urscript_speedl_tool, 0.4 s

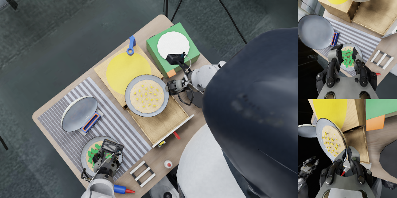R 76 994 247, -59 81 3, 78 57 25, 5. L -148 964 3, 1 73 68, 90 29 -32, 27. Camera 1134, 0 98 20, 100 0 0

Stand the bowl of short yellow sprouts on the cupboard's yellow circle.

speedl(in_tool([0.070, -0.025, 0.043, 0.00, 0.00, 0.01]), a=5) # right
rq_move(255) # right
speedl(in_tool([0.000, -0.115, 0.022, 0.20, -0.05, 0.00]), a=5) # left
rq_move(200) # left
